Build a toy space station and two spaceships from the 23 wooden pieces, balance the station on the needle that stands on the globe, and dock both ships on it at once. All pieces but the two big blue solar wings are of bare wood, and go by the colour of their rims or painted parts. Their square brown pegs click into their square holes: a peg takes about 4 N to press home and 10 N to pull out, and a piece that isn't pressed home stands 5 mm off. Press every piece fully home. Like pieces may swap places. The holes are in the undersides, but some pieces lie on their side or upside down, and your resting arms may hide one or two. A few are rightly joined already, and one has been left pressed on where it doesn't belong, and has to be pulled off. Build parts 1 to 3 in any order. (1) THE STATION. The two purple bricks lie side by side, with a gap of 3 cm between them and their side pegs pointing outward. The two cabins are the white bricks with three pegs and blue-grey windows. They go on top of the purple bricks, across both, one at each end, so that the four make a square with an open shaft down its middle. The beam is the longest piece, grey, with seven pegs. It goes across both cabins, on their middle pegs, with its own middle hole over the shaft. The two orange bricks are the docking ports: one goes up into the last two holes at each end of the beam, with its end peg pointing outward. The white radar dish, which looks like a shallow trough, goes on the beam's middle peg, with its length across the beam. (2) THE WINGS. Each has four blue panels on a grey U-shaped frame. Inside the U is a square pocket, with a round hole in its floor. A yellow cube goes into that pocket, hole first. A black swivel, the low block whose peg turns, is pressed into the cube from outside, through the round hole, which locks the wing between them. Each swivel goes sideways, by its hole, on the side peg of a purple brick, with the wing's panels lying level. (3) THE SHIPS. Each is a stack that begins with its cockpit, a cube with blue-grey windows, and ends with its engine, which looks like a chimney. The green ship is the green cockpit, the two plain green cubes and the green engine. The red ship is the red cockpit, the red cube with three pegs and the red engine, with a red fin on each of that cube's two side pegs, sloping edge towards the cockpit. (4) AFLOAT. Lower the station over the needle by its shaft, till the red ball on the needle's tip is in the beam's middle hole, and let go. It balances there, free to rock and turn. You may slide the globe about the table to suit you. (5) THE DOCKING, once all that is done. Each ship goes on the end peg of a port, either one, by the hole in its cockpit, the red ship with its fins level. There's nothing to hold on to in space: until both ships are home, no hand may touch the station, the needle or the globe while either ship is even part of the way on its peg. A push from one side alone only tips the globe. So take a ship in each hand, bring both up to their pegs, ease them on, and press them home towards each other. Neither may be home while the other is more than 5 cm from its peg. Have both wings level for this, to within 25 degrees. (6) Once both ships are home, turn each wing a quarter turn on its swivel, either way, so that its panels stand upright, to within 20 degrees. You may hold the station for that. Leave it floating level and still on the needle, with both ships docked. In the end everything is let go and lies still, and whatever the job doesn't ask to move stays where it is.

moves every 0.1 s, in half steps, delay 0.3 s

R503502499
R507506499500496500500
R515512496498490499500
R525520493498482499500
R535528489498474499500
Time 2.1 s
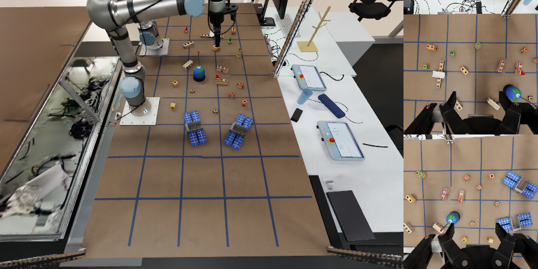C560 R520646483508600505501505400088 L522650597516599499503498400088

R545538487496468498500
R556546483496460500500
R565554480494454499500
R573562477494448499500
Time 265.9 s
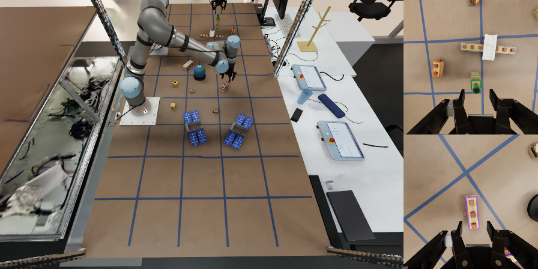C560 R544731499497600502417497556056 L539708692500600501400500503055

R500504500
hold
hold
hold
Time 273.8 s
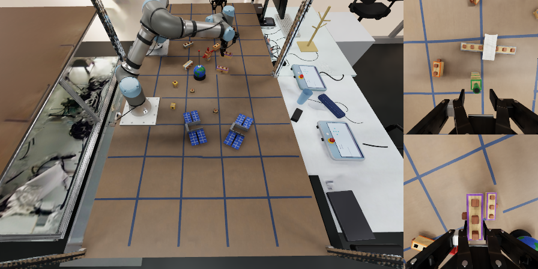C560 R541720560500600500462500407032 L539708692500600501400500503055

R502536501
R503604499
R503638499
R501624498
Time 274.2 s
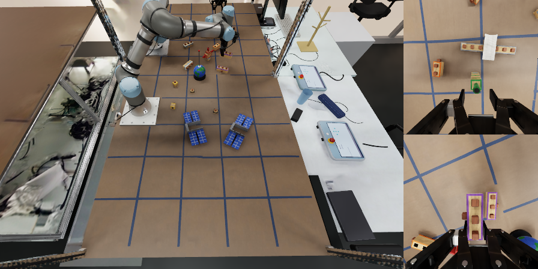C560 R541720560500600500463500407032 L539708692500600501400500503055

R499588497
R499550497
R499526497
R499512497
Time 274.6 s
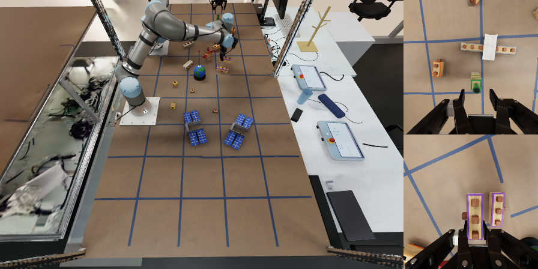C560 R541732561500600500463500407032 L539708692500600501400500503055

R501506498
R501504498
hold
hold
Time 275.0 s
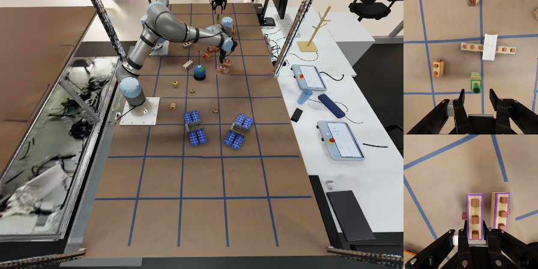C560 R541737561500600500463500407032 L539708692500600501400500503055

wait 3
R500502500
R502506501
R502510501500502500490
R502514501
R502514501
R502514501
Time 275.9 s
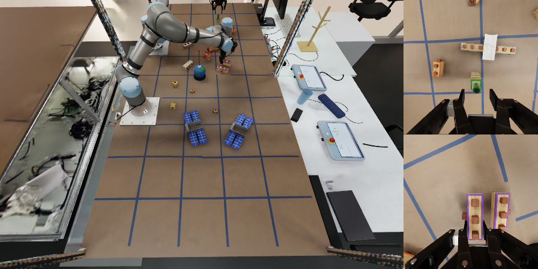C560 R541738560500600500463499407032 L539708692500600501400500503055

R502512501
R502510501
R502510501
R502508501
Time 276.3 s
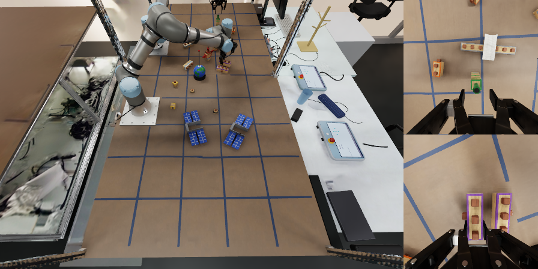C560 R542739560500600500462500407032 L539708692500600501400500503055

R499508502
R499508502
R499508502
R499510502
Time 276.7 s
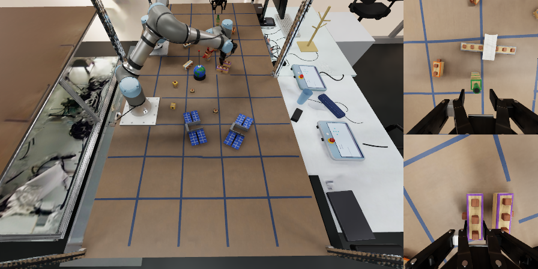C560 R542740560500600500462499408032 L539708692500600501400500503055

R500510500
R500510500
R500508500
R500508500
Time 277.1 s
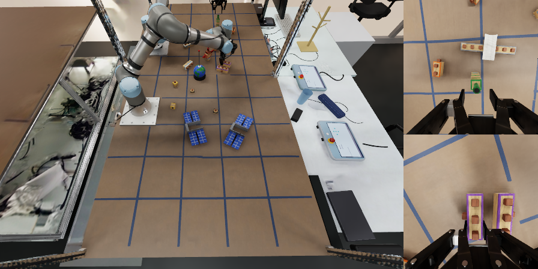C560 R542741560500600500462500408032 L539708692500600501400500503055

R499508502
R499508502
R500506500
R500504500
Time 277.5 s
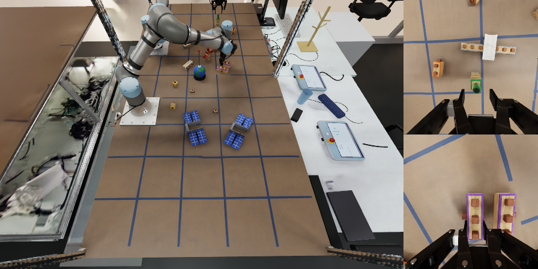C560 R542742560500600500462500408032 L539708692500600501400500503055

hold
hold
hold
R500500500500502500524
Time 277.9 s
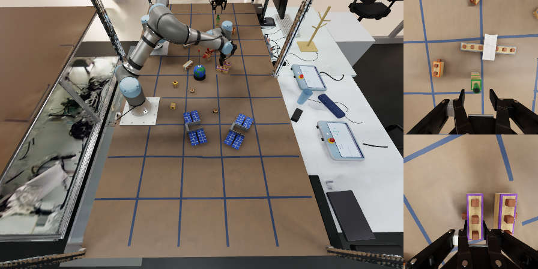C560 R542743560500600500462500408032 L539708692500600501400500503055

R500500500500502500524
R500500500500502500524
R500500500500500500524
R500500500500500500523
R500500500500500500508
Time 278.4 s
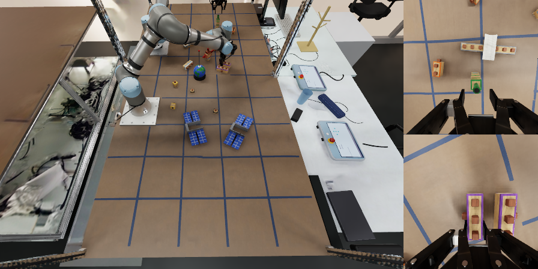C560 R542743560500600500462500408032 L539708692500600501400500503055

hold
hold
hold
hold
